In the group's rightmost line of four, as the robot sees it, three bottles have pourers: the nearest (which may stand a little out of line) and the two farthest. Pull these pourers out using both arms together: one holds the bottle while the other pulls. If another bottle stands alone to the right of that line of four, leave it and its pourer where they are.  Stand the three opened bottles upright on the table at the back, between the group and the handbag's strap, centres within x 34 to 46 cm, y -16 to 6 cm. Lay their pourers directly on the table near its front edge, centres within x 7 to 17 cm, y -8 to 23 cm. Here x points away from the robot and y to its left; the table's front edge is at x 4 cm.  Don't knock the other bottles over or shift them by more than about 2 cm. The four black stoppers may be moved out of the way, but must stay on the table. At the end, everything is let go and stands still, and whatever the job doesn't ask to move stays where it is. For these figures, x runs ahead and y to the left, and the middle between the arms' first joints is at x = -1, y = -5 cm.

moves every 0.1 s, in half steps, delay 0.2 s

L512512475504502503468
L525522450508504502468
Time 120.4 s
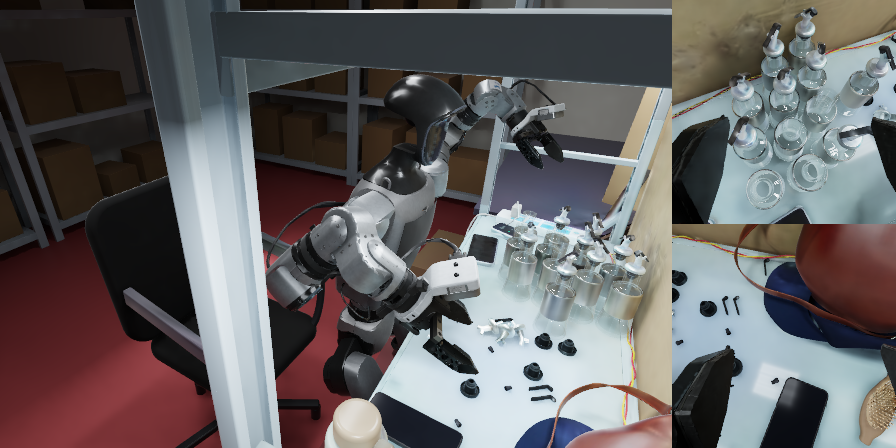C527 R542598351578562493484508402080e481588376 L620579471548563438422498437080e568572511

L532530433510506506480
L524522455508504502500
L524520455508502502500
L528522451508502502500
L532528433510506506500
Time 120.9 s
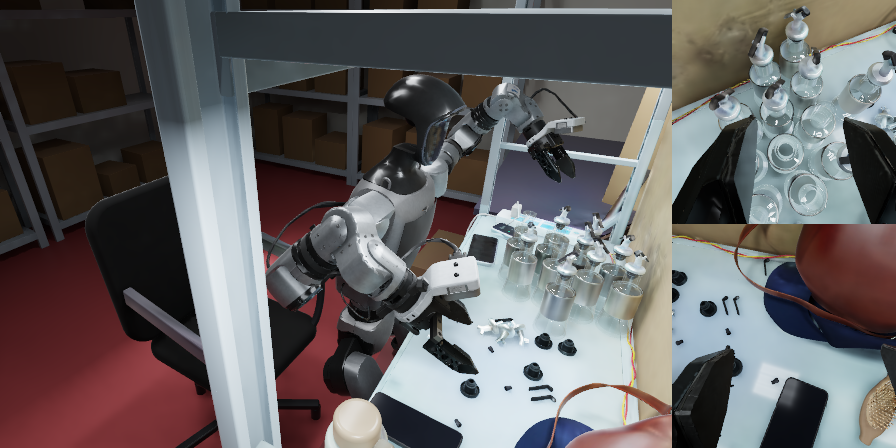C527 R542598351578562493484508402080e481588376 L625584460544568441420500440048e577572506

L526516456507502501500
L529518457508494502500
L533518452511488503500
L530524434512490509500
L524522455508492507500
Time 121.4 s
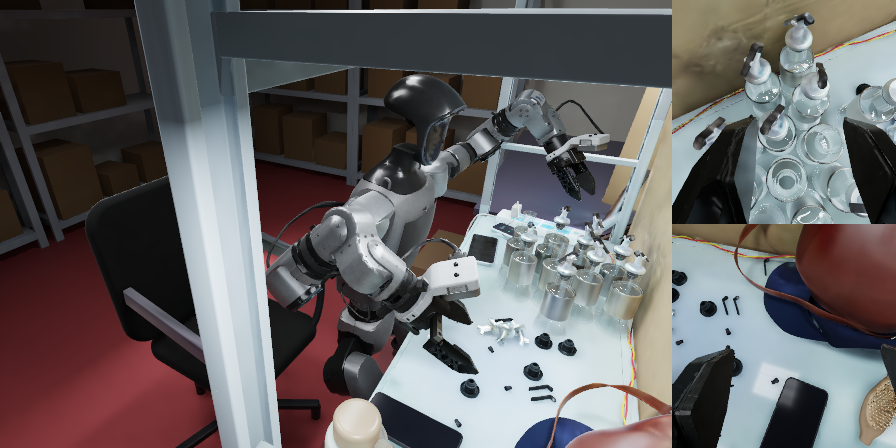C527 R542598351578562493484508402080e481588376 L632590446541574446419501441048e587572496

L524526457508490507500
L531524452510490506500
L530528443511490508500
L531518465508488502500e505480451
L528514476505488502500e501482465
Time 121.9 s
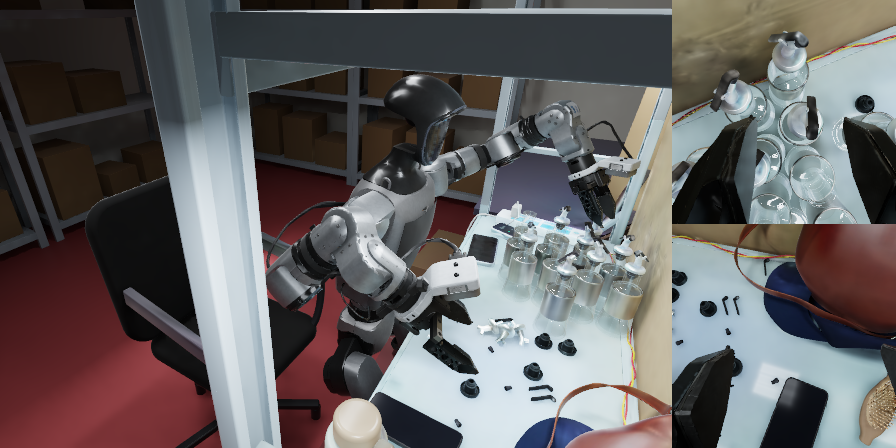C527 R542598351578562493484508402080e481588376 L637599434536582456423499436048e593571483

L519514481505488502500
L515520481506490503500
L512510484503492501500
L511506487503494501500
L510502490502494499500
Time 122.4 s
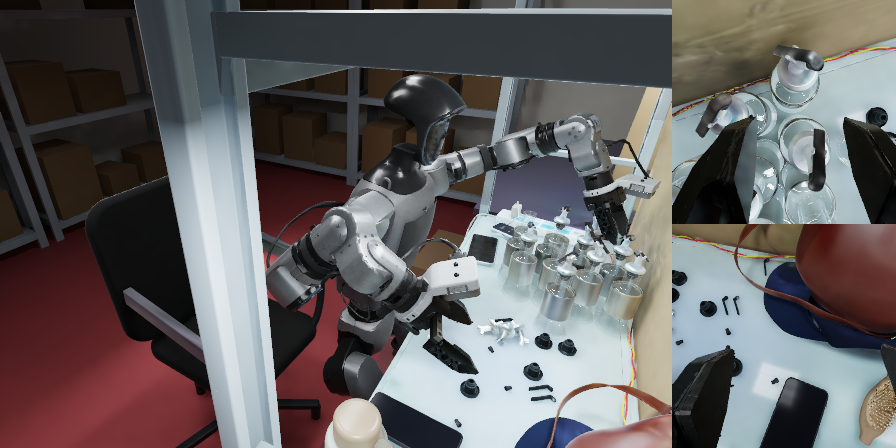C527 R542598351578562493484508402080e481588376 L641605431537586464429500429048e594570474

L511500492502494499500
L510498490501494497500e495486482
L511500492504494498500e494484481
L508494489
L504492491
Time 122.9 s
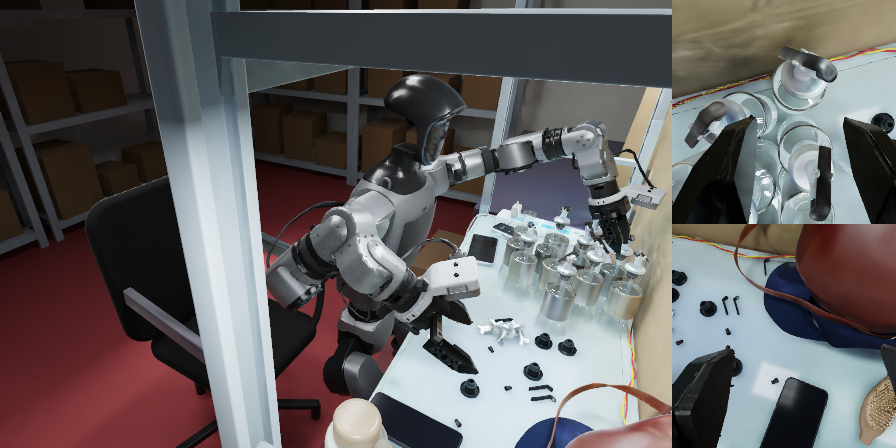C527 R542598351578562493484508402080e481588376 L643609430536588469433501425048e595570470

L503484494
L501482493
L502482495
L501482493
L502486495
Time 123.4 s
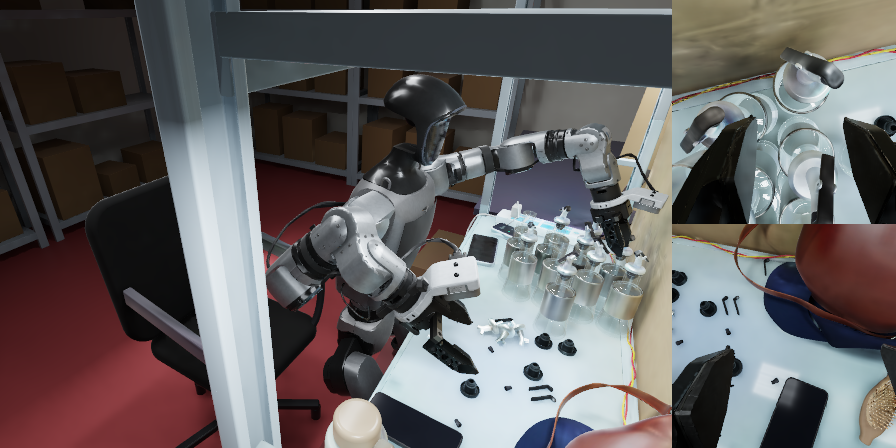C527 R542598351578562493484508402080e481588376 L643609429536588469434501425048e594569468

L501492497
L499496498
hold
hold
hold
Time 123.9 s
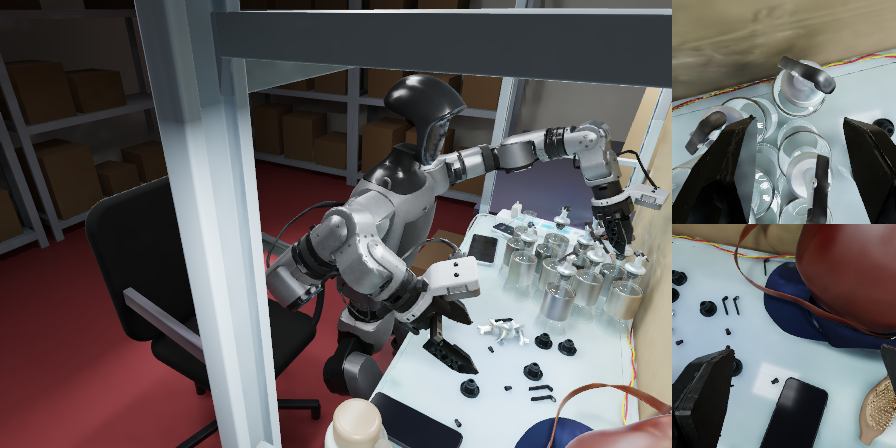C527 R542598351578562493484508402080e481588376 L643608429538587469433502425048e594569468

hold
L509516488500496500500
L516530480499492498500
L520536478499490498500
L515526485498492501500
L511520487
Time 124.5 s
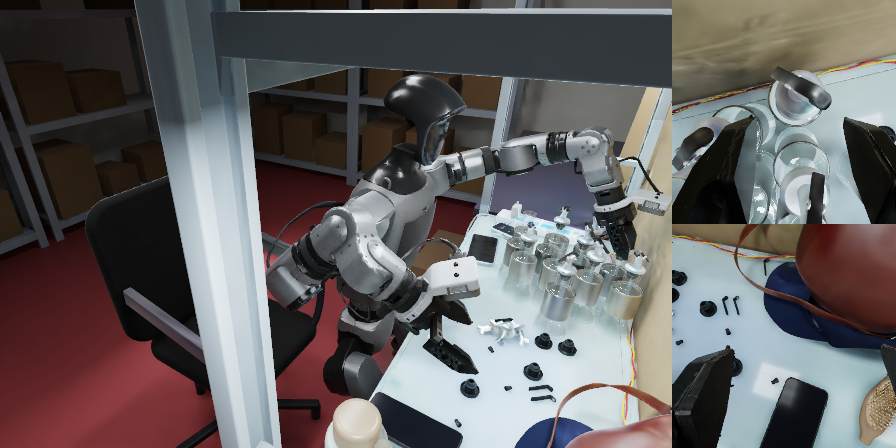C527 R542598351578562493484508402080e481588376 L645612426539587470436502423048e594570466

L513522495500494500500
L515524499504494498500
L512522498504494498500
L511518499
L510518501502496499500
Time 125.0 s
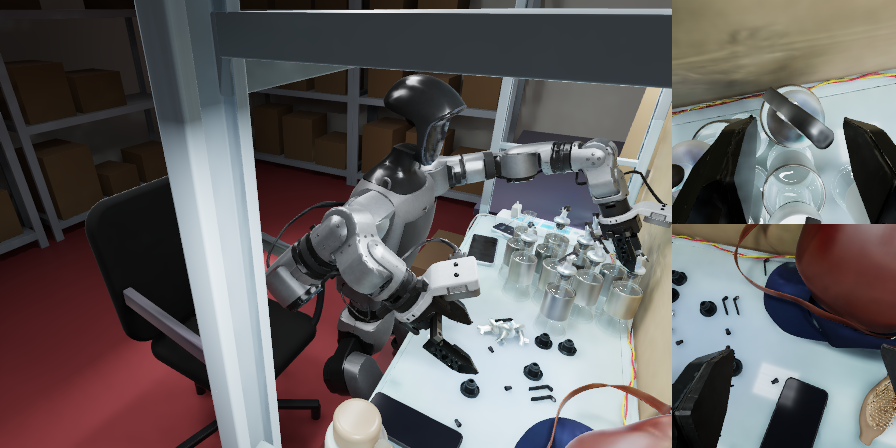C527 R542598351578562493484508402080e481588376 L647615423540586469438500422048e595573462

L509520500
L510518501502496499500
L506512503
L506510503
L506510503
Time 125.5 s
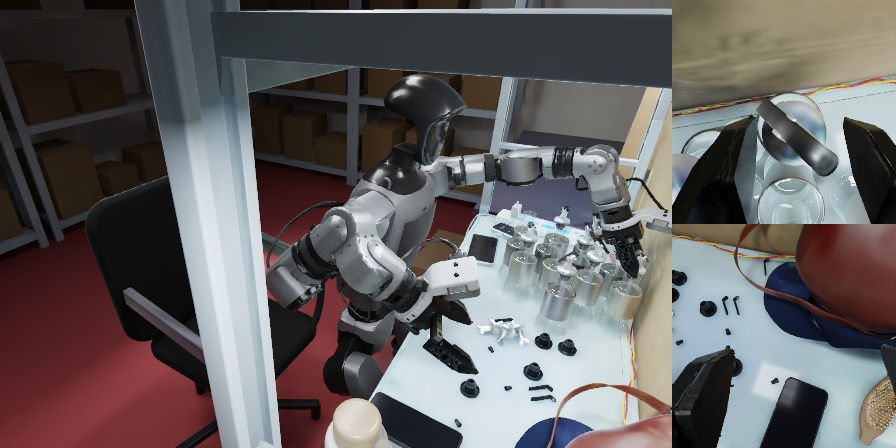C527 R542598351578562493484508402080e481588376 L648617422540586469439499421048e595574461

L506510503
L506510503
L506510503
L506510503
L506510503
L507506505501494493500
L507504505496490489500
L505504504495492491500
L495500491
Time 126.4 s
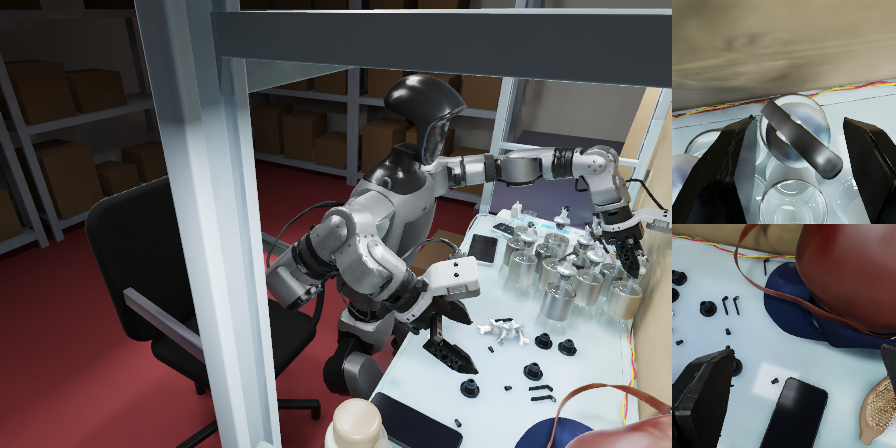C527 R542598351578562493484508402080e481588376 L650618424544585471443502418048e595575462

L496500489
L498504496
L499504498
L499504498
L499504498
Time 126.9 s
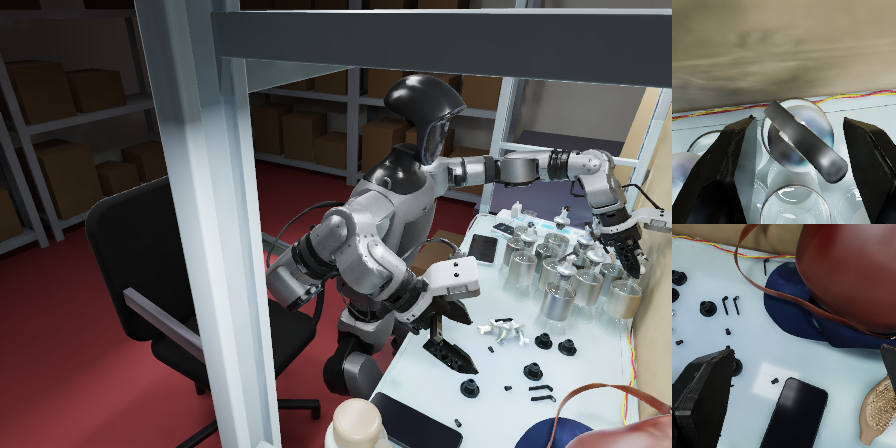C527 R542598351578562493484508402080e481588376 L649618423546583470443502418048e596577465

hold
hold
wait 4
L502500504502500499460
L503500505500500500460
L502500504500500500465
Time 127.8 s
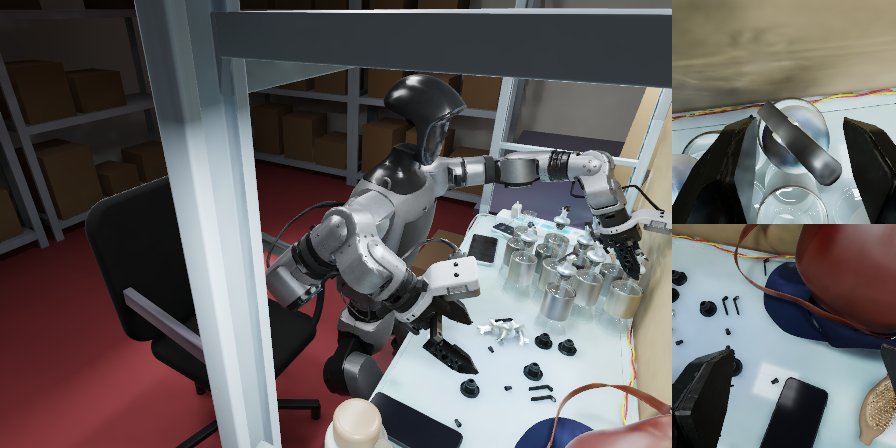C527 R542598351578562493484508402080e481588376 L649618423546583470443502418035e596577465

L500498504500500500466
L496498497500498500466
L491500491
L483500482
L479498475
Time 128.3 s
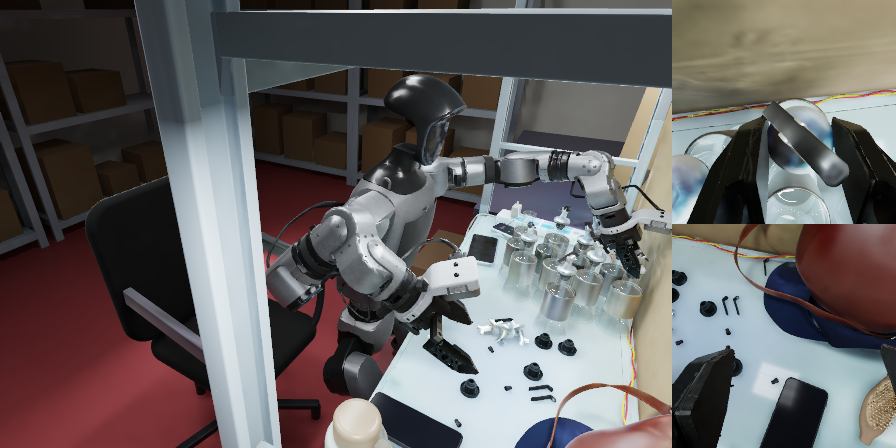C527 R542598351578562493484508402080e481588376 L649618423547583471444502417035e596577465

L478500473e501520486
L479500475e501520486
L483498482
L485500490
L486500487
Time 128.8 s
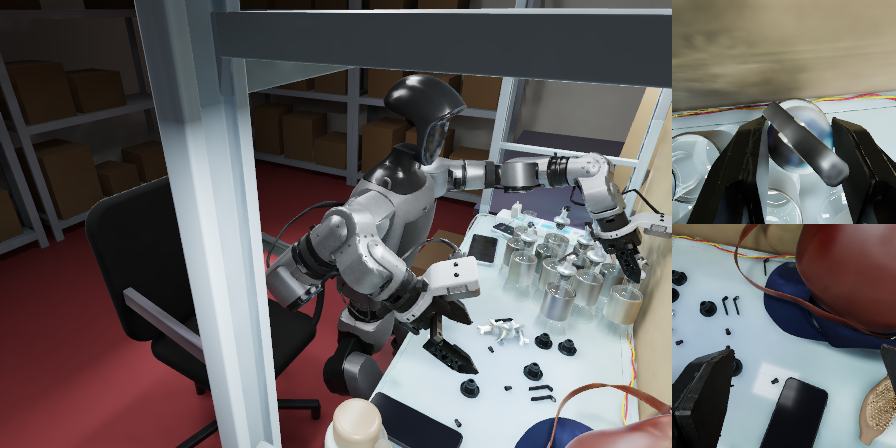C527 R542598351578562493484508402080e481588376 L646618418547583470444501417035e596580464

L483500482
L482500480
L485500485
L490500490
L492500493e501508493
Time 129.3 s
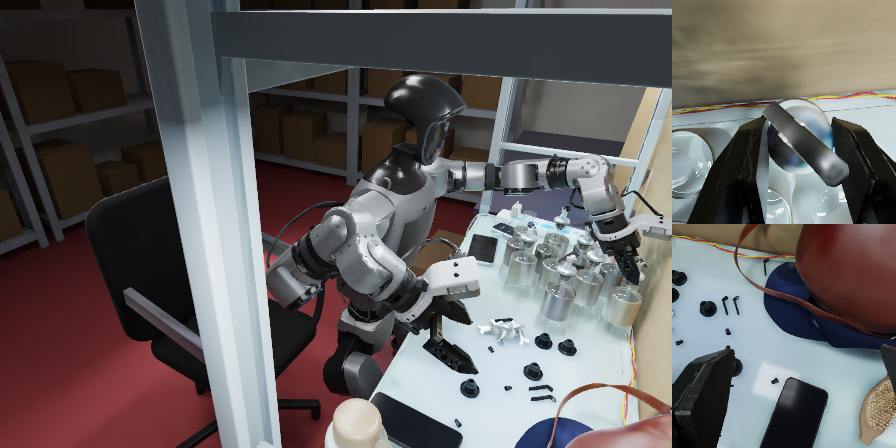C527 R542598351578562493484508402080e481588376 L645618417547583471445502417035e596581463

L493500495e501508493
L495498496
L496500500
hold
hold
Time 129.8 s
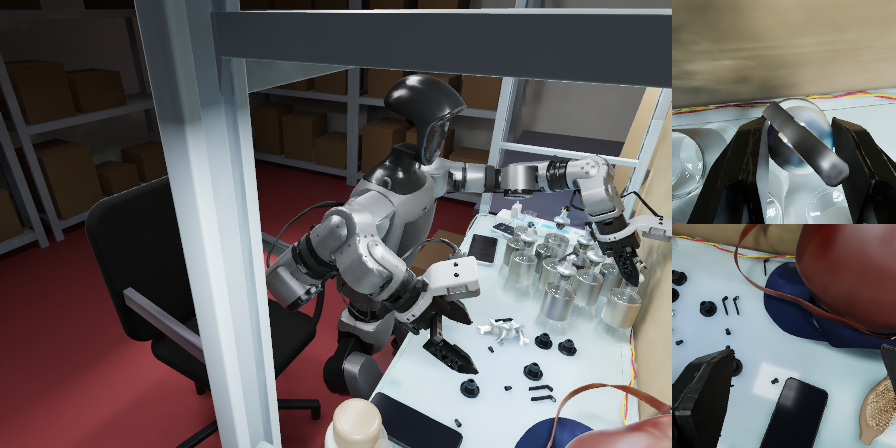C527 R542598351578562493484508402080e481588376 L644618416546583470444501417035e596582462

hold
hold
hold
hold
L488500482500502500490
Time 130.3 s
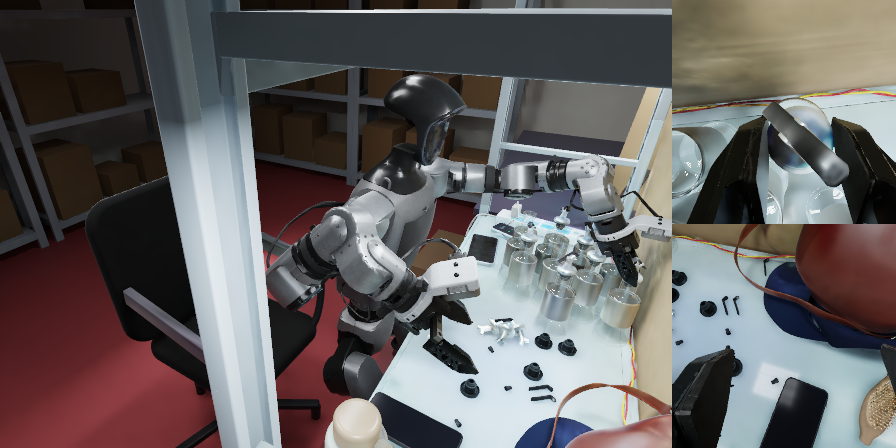C527 R542598351578562493484508402080e481588376 L644618416546584470443501418035e596582462

L475500463
L465500448
L460500442497504504490
L460500447
L461500449499504503490e486518458
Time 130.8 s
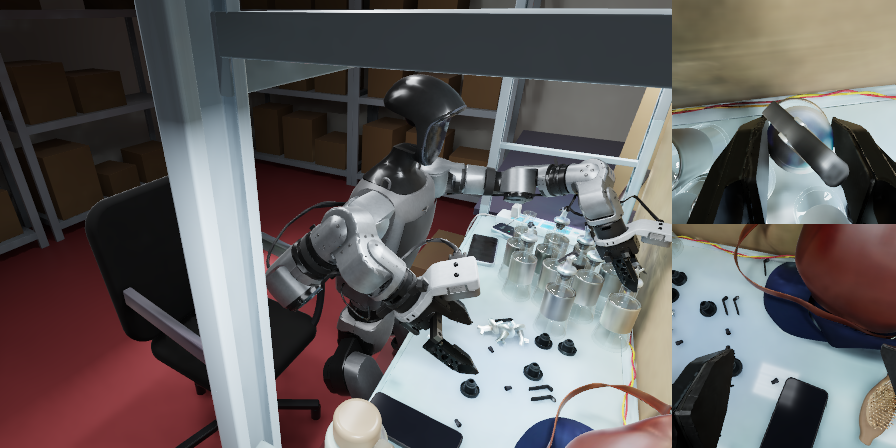C527 R542598351578562493484508402080e481588376 L639618409546583470442503418035e595583457

L462500450e484520458
L464500451
L468500463502500499490
L466500466
L471500475
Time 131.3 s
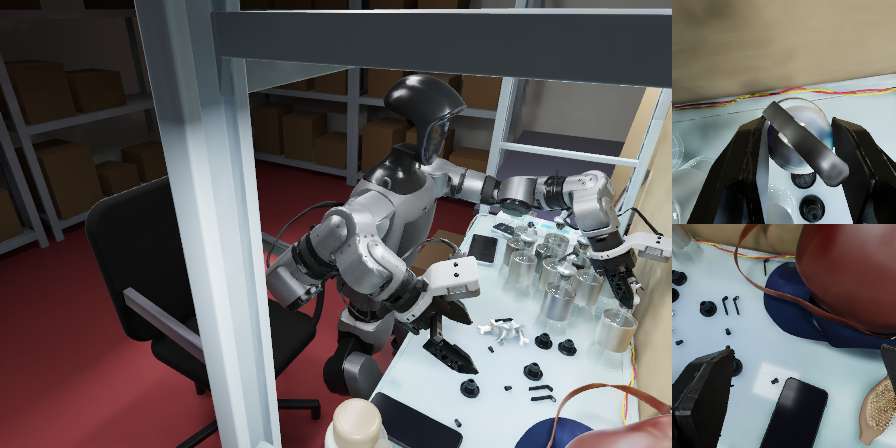C527 R542598351578562493484508402080e481588376 L631618398545584469441502420035e592587449

L467500477e488526482
L468500483e488530482
L468500483498504501490
L482500492
L485500492
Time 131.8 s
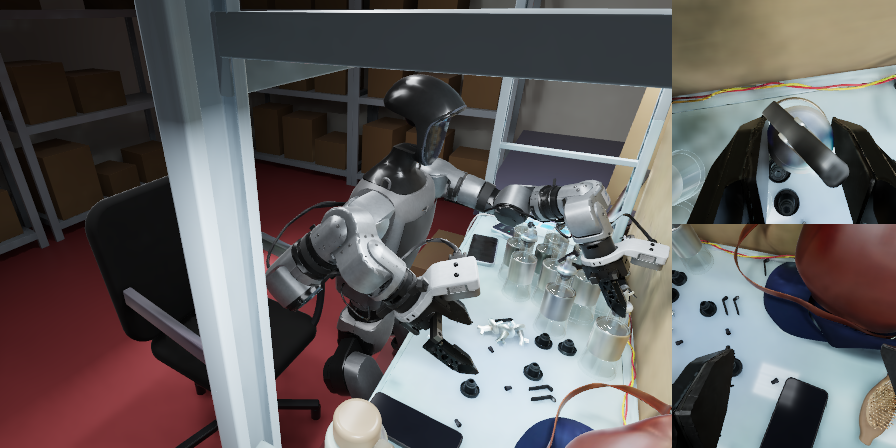C527 R542598351578562493484508402080e481588376 L624618393545584469440502420035e590590445

L481500490
L475500488
L475500488
L475500488
L478500489e486516487
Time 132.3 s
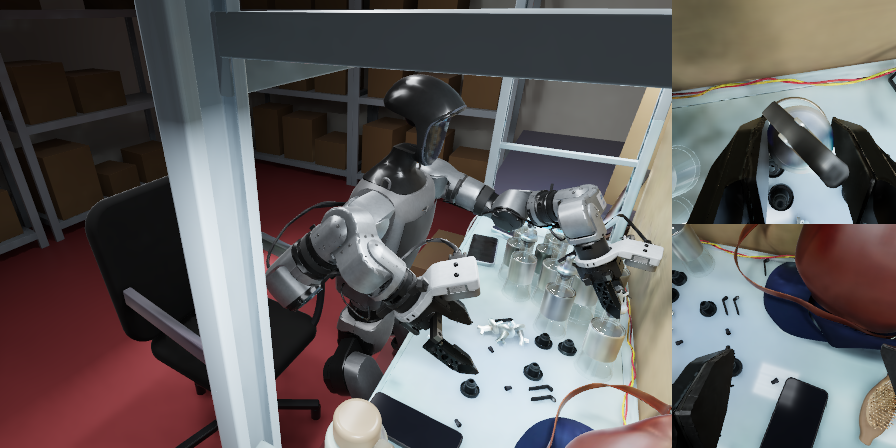C527 R542598351578562493484508402080e481588376 L622618392545584469440503420035e588592444

L485500492e489514488
L492500493
hold
hold
hold
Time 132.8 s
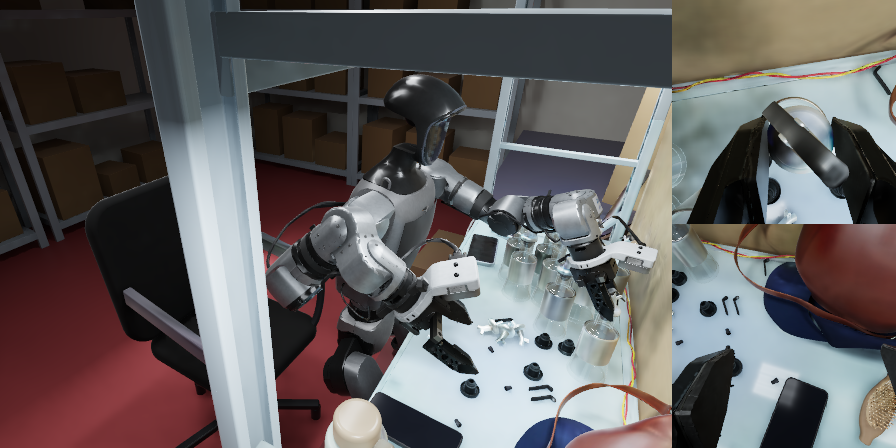C527 R542598351578562493484508402080e481588376 L619618391543584467439501421035e587594442

hold
L500500500501502497518
L500500500501502497518
L500500500501502497515
hold
hold
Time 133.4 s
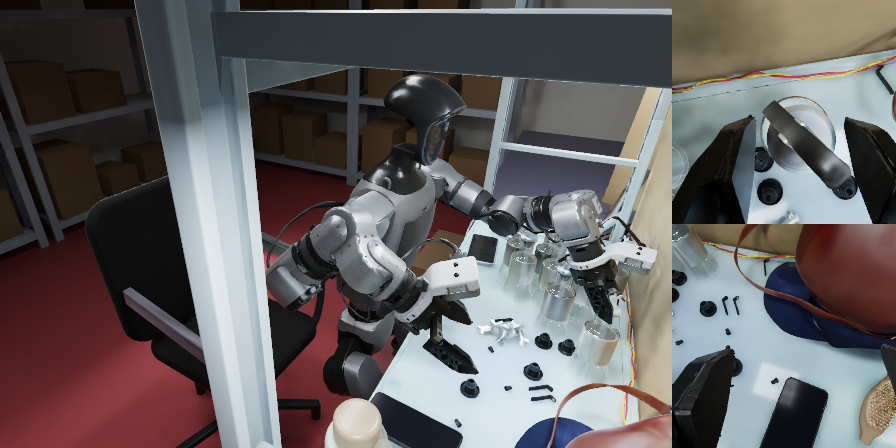C527 R542598351578562493484508402080e481588376 L619618391544584468438502421051e587594442

hold
hold
L496494502500516500500
L493488504500530500500
L489472508498542501500
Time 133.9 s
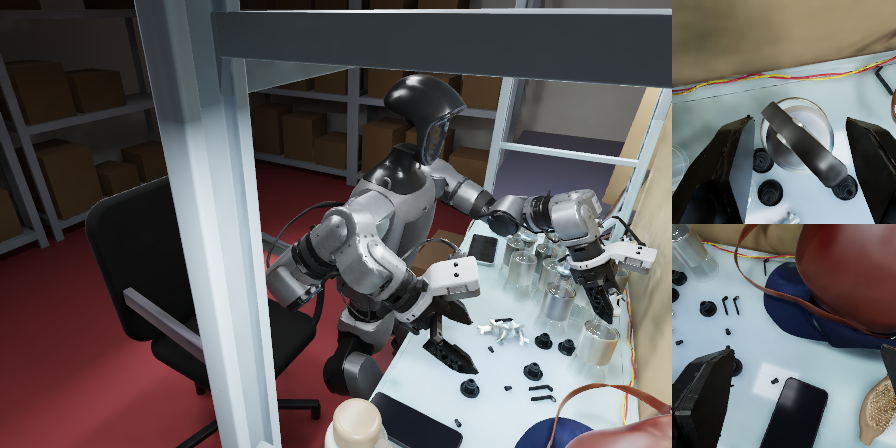C527 R542598351578562493484508402080e481588376 L619618391544584467437502423051e588593443

L483460511498546501500
L479442520496548500500
L478430526496548500500
L487436548498538501495
L492452561503530505495
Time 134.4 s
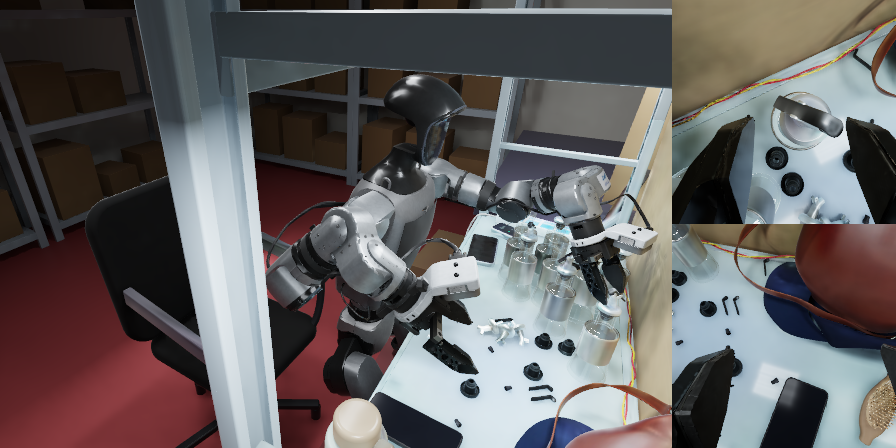C527 R542598351578562493484508402080e481588376 L618609394534582454418502443051e591586448

L502478572506514506500
L509494570507506508500
L516498571504498507500
L511496546
L516494546500496504500
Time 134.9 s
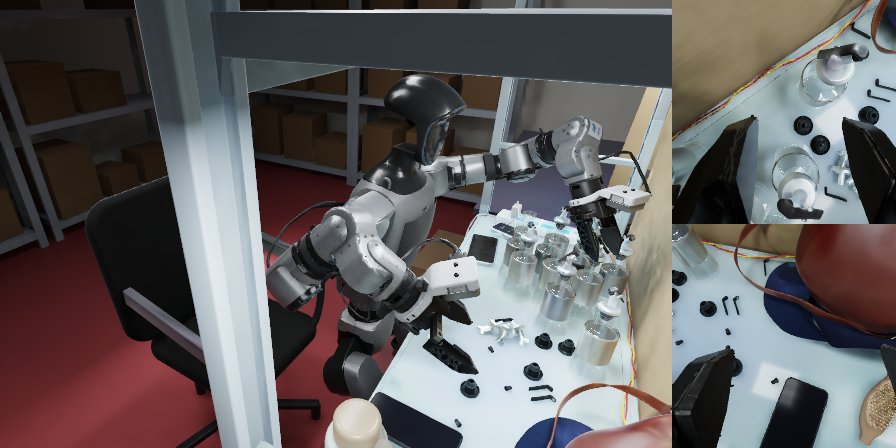C527 R542598351578562493484508402080e481588376 L621600410526584452410502456047e595571466

L521490555500496504500
L536486574501492502500
L525492550
L527496549503494501500
L526498552501494502500
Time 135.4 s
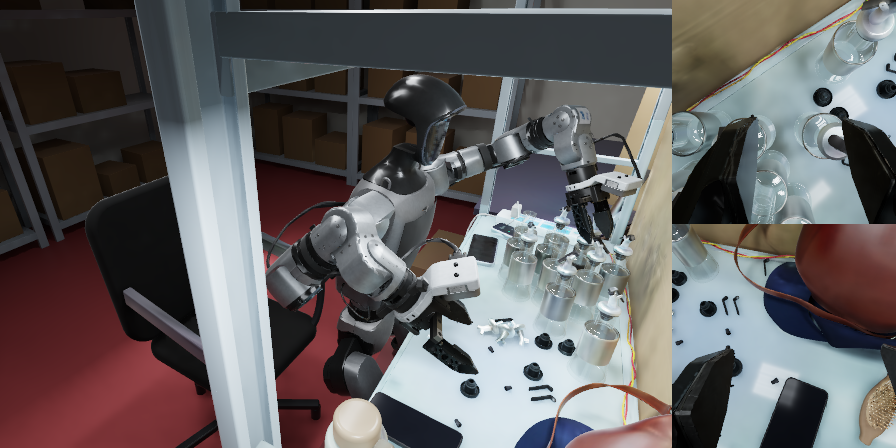C527 R542598351578562493484508402080e481588376 L625599424526585454412501453047e593568476

L532494558500492500500
L526496547500494500500e483482532
L520494528e485480519
L515508519501492502500
L510522510504488507500
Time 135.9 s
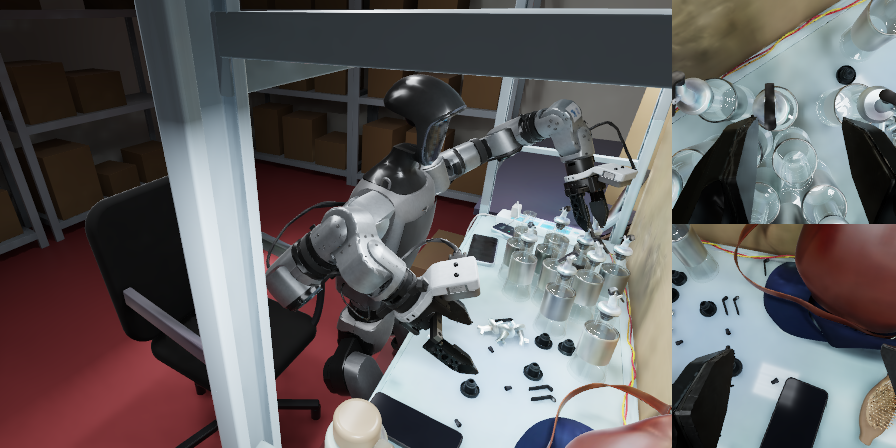C527 R542598351578562493484508402080e481588376 L629598435527586457413503450047e591566482

L511518508503488505500
L511514508503488505500
L507510505500490504500
L507510505500490504500e496490497
L507510505500490504500e495488498
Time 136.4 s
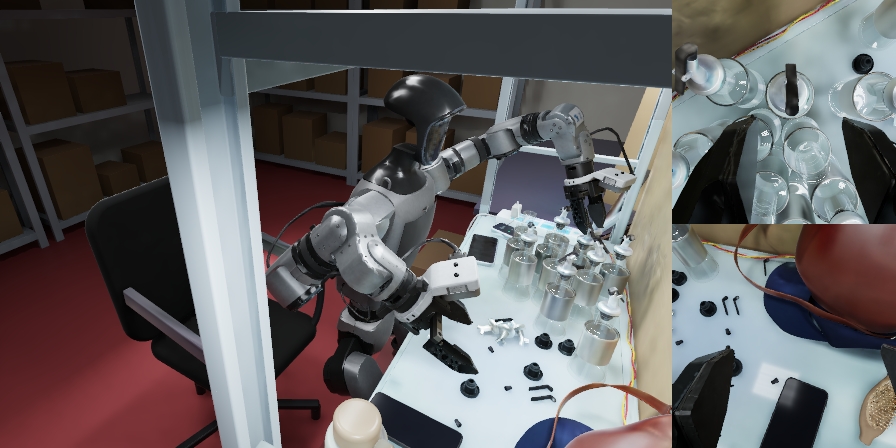C527 R542598351578562493484508402080e481588376 L630603437526590464416503446047e591565483

L511508503499490503500
L511508503499490503500
L508498498496494500500
L506494494
L504494495
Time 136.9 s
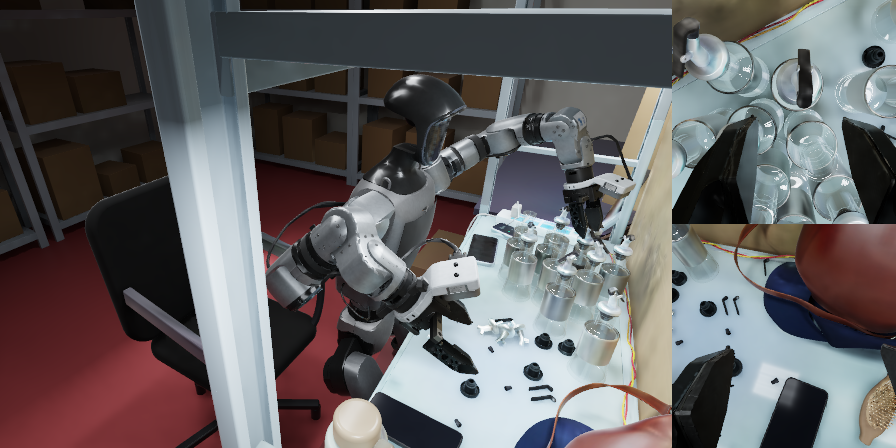C527 R542598351578562493484508402080e481588376 L631606439526591468419502442047e590564482

L507494496
L506494494
L504494495
L502494495
L500498496
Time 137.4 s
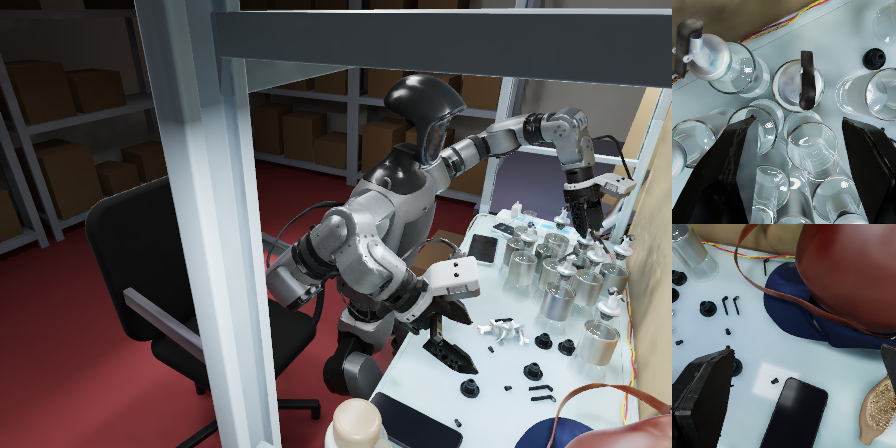C527 R542598351578562493484508402080e481588376 L631606439526591467419501441047e591564482

hold
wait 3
L507520492503510501500
L512538484503518501500
L520546487506520499500
L514528492504512498500
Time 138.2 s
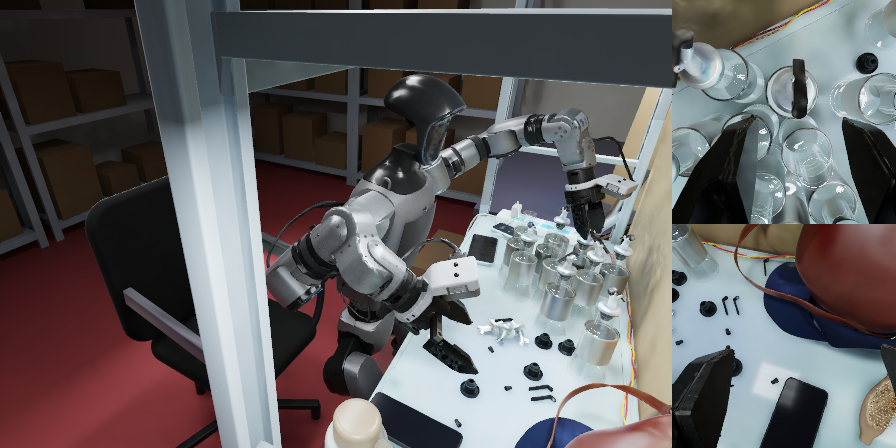C527 R542598351578562493484508402080e481588376 L632608436523591465417500445047e591565481

L512522493503506496500
L511520496501502497500
L510522497
L509516495
L507516496502502499500
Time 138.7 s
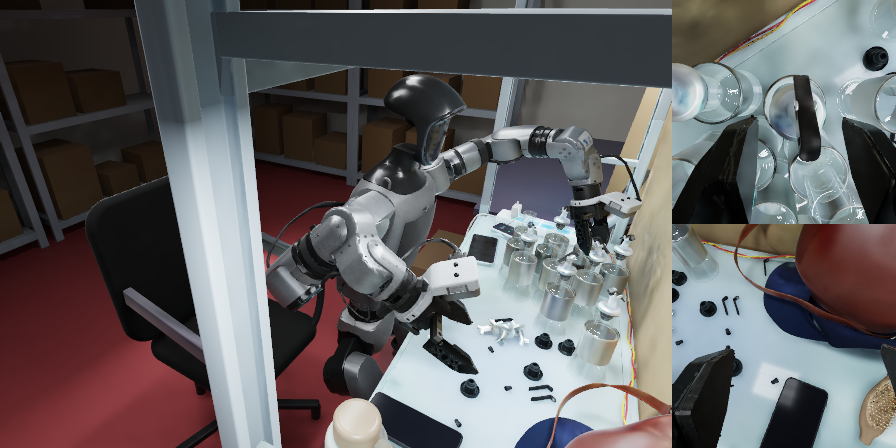C527 R542598351578562493484508402080e481588376 L633615434521591464413500451047e593568479

L505508497
L505508497
L507512501
L509514500
L506508499
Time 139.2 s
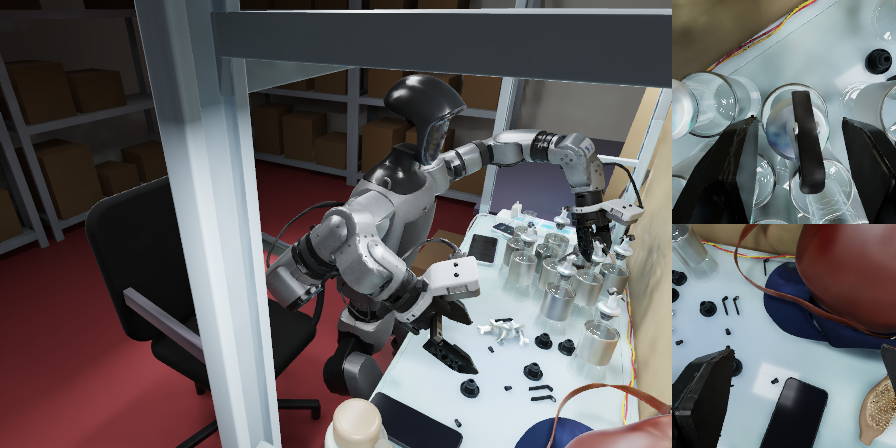C527 R542598351578562493484508402080e481588376 L634618433520591464412500452047e593569478

L505502502
L504500503
L502500504
L502500504
hold
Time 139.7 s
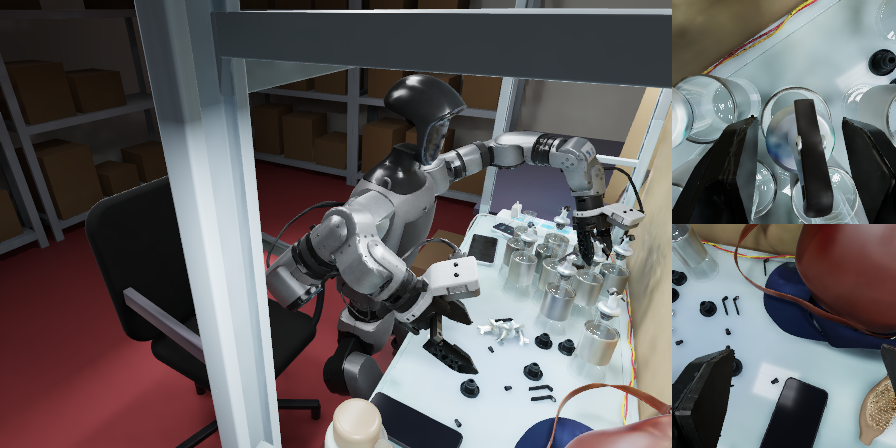C527 R542598351578562493484508402080e481588376 L635619432521591465412501452047e594570478

hold
hold
L501500502500500500460
L501500502500500500460
L501500502500500500467
L501500502500500500467
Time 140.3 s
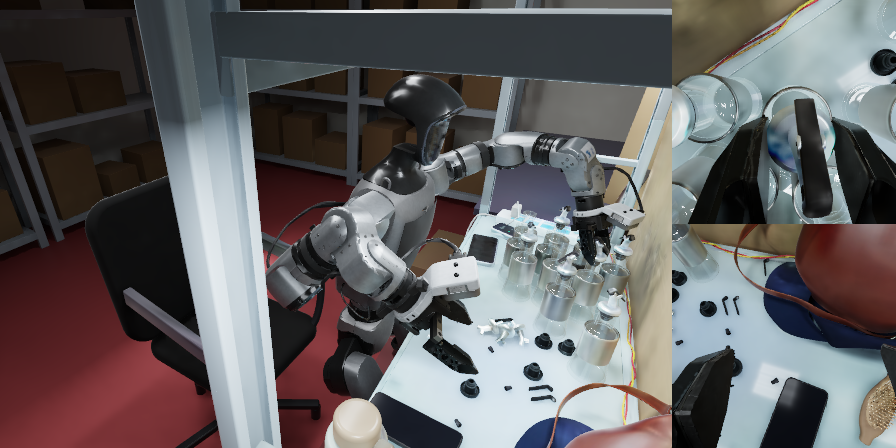C527 R542598351578562493484508402080e481588376 L635619432521591465412501452034e594570478

L501500502500500500467
L503498496500488500490
L501498490500476500490
L498498480498472501490
L495498471498478501490
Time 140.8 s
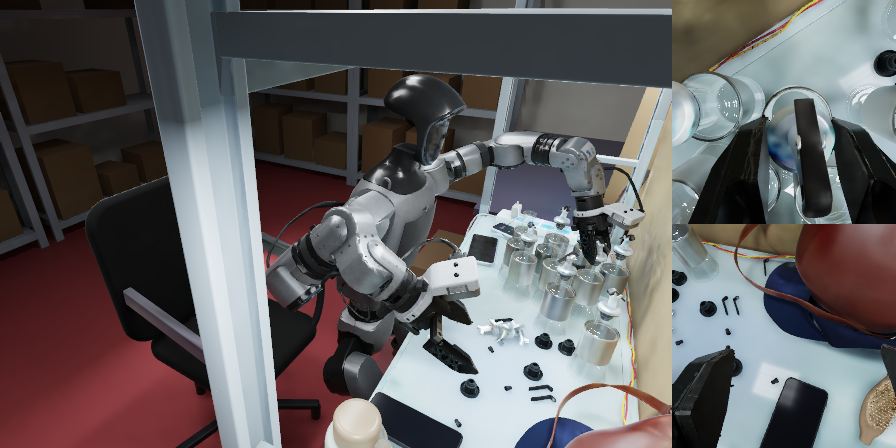C527 R542598351578562493484508402080e481588376 L636619433524591467416503446034e594570477

L494498472497484504490
L493498474497490504490
L495498478497494504490
L495498478
L495498478
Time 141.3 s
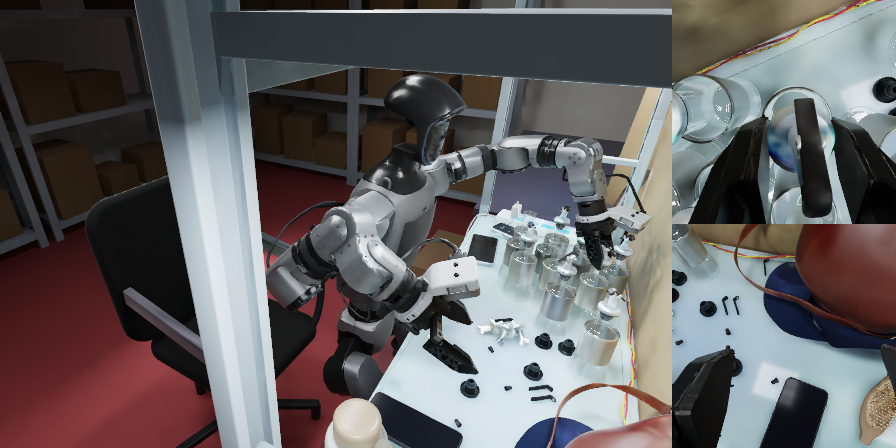C527 R542598351578562493484508402080e481588376 L636619428528591470423503436034e595571473

L497498481
L497498486e504512491
L495498491e503510496
L498498496
L498498496
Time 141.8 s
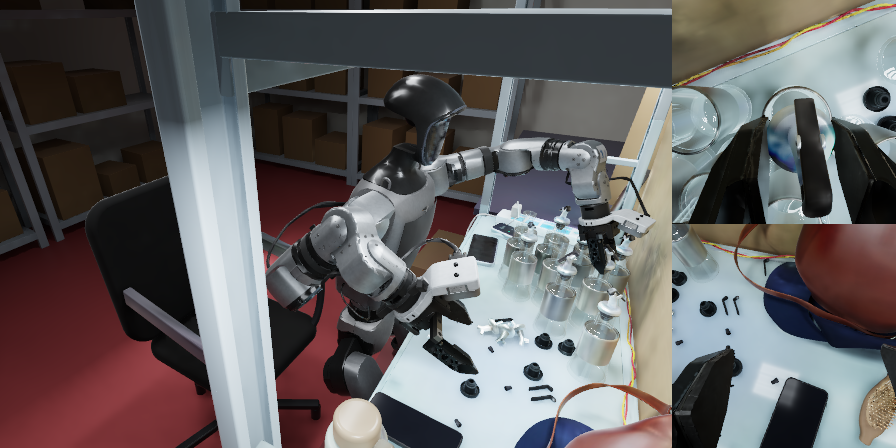C527 R542598351578562493484508402080e481588376 L635619425527591469423501436034e595572470

L498498496
L498498496
L498498496
hold
hold
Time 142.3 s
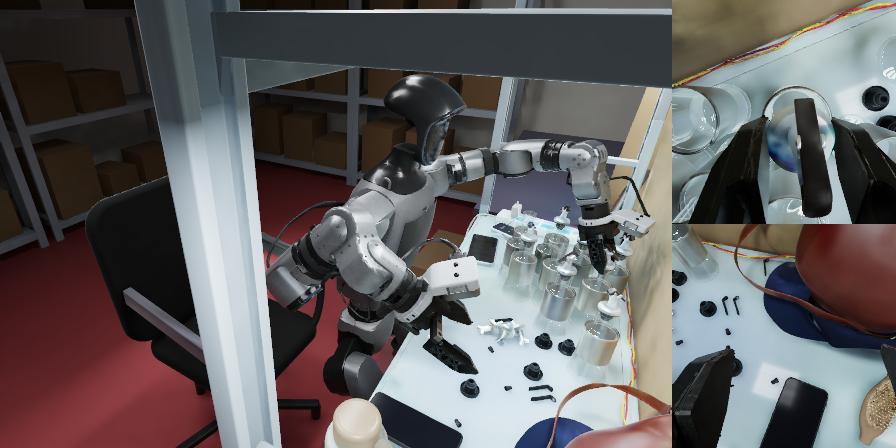C527 R542598351578562493484508402080e482589375 L635619425527591470423502436034e595572470

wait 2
R520506521499496494476 L500498491499498498490
R543512541499494489476 L500498484499496498490
R555516559500490487486 L498500480
R555528563501488493500e509522500 L499500478498494501490
R558530564500486491500e492510507 L499498473498492501490
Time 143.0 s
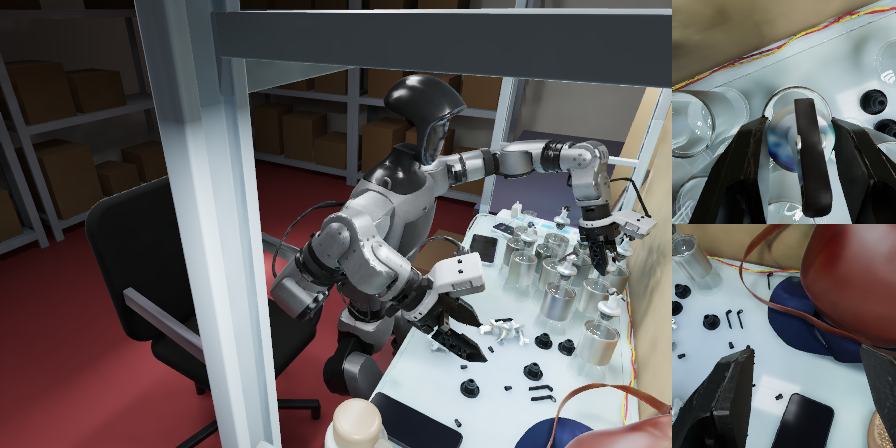C527 R548598354582556492485507401056e484593375 L635619423528591470424502435034e595572468

R561522562500488487500 L498500471498492501490
R566516559499488482500 L498500471498492501490
R566522559500488484500 L496498472500494500490
R566520555499488485500e521520493 L496498472500494500490e497514465
R565524553499488485500e527522492 L495500473501492502490e495514466
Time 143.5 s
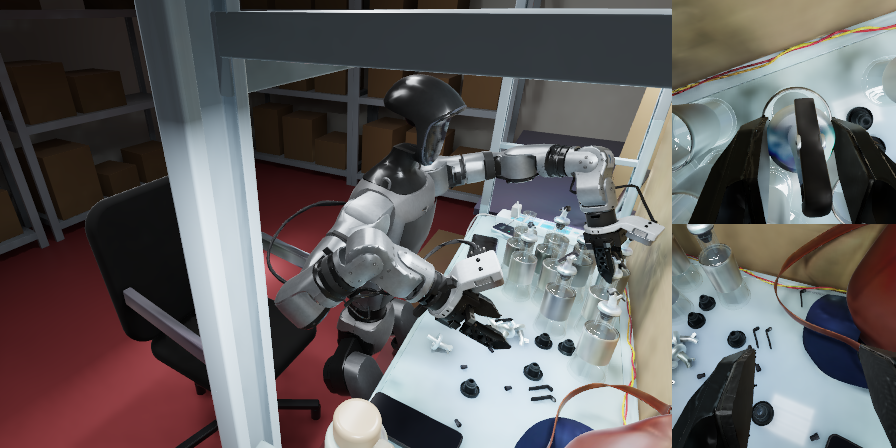C527 R561604366587549498494507400056e486598374 L634619416530591471427502432034e595573462

R567526548497490486500 L497500477500492500490
R567526548497490486500 L499498482502492499490
R566530546497490486500 L497498479500492500490
R565534544497490486500 L496500475500492500490
R564530543495490487500 L496498475500492500490
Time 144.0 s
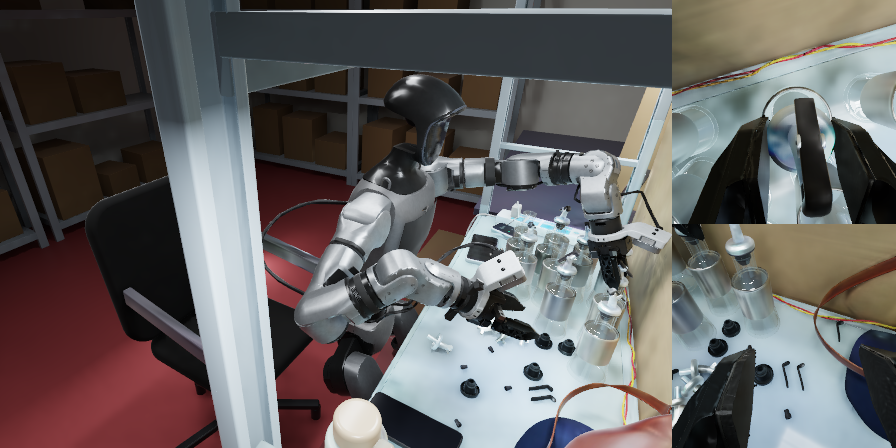C527 R575610376592539504501507400056e494605374 L633619410530591472430501429034e593575454

R566528542494490485500 L497500481
R566528542494488485500 L500502488
R563524541494490485500 L503500494503496496490
R544512531494492489500 L503502496
R538506525495492491500
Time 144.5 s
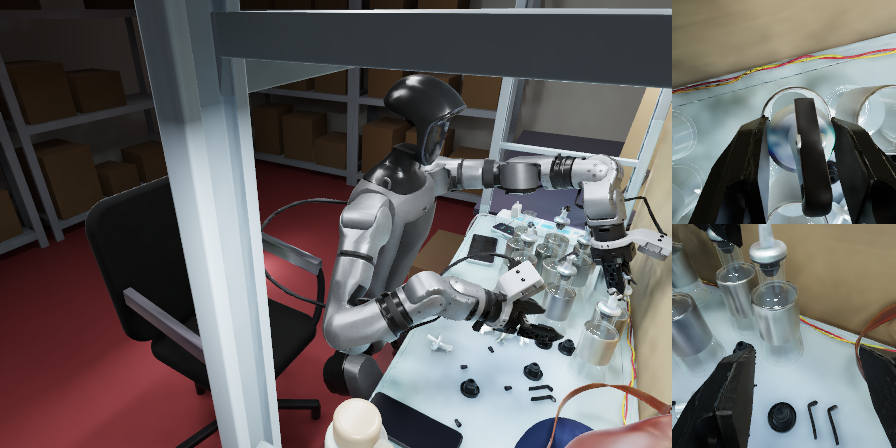C527 R589617384595530508507505400056e504615377 L631619405531591472432500426034e590574449

R538500520497492490500
R540498519498492488500
R533496519497492490500
R527494517497492490500
R526490518497492490500 L502500504
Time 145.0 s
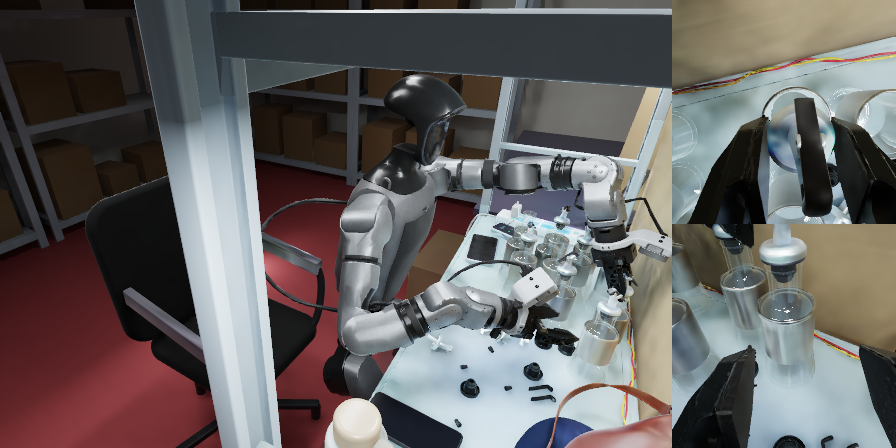C527 R597621386596527510510503401056e510618379 L631619404531591473433501426034e590574448

R523488517499494489500 L502500504
R521486518497494490500
R521486518498494492500
R521484518498494492500
R516484516500494491500
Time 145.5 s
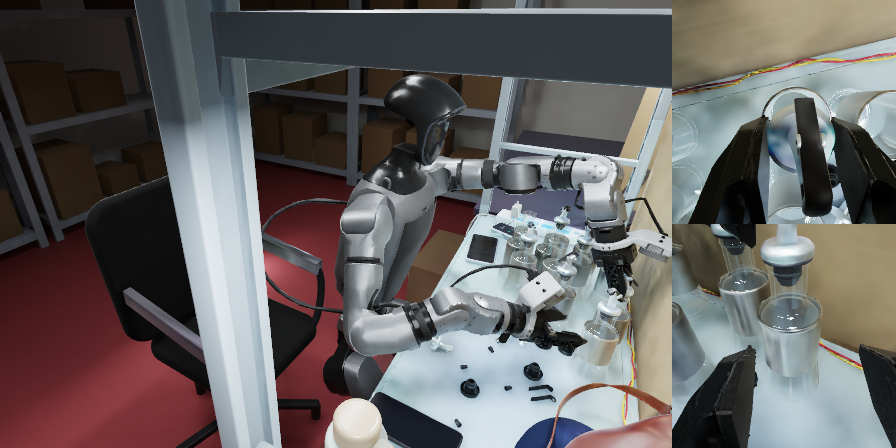C527 R600623387596525512511502401056e513619380 L631619404532591473433501426034e590574448

R508482514498494492500
R506480515499494494500
R506482515499494494500
R505482513499494494500
R505484513500496496500
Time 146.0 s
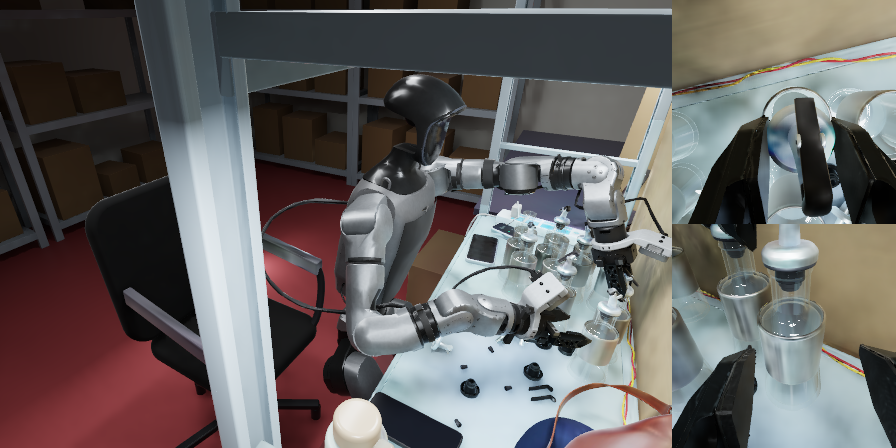C527 R602623387596524512512501401056e514619380 L631619405532591473433501426034e590574448

R503488510
R501494506
hold
hold
hold
